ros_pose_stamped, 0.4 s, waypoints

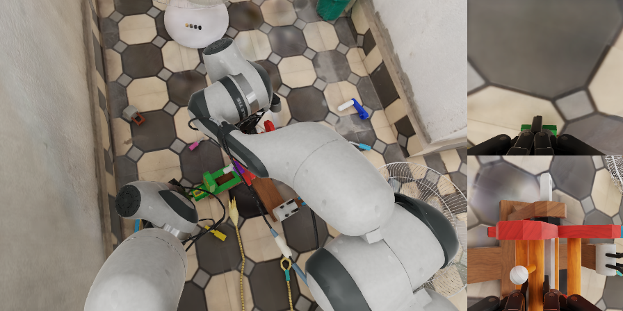R 565 -73 170, -40 -27 -88, -84 -27 47, 18. L 469 150 43, 10 -33 -94, 95 31 0, 0. Camera 308 115 1003, 27 -14 -95, -21 -97 8
right_pose: {position: {x: 0.5650, y: -0.0735, z: 0.1701}, orientation: {x: 0.793, y: -0.557, z: -0.086, w: 0.234}}
right_gripper: {position: 0.0179}
left_pose: {position: {x: 0.4690, y: 0.1498, z: 0.0435}, orientation: {x: 0.578, y: 0.798, z: -0.104, w: 0.139}}
left_gripper: {position: 0.0000}

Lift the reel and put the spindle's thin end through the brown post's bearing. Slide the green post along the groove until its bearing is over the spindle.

right_pose: {position: {x: 0.5651, y: -0.0736, z: 0.1696}, orientation: {x: 0.794, y: -0.555, z: -0.081, w: 0.233}}
right_gripper: {position: 0.0004}
left_pose: {position: {x: 0.4733, y: 0.1377, z: 0.0417}, orientation: {x: 0.576, y: 0.799, z: -0.102, w: 0.139}}
left_gripper: {position: 0.0004}
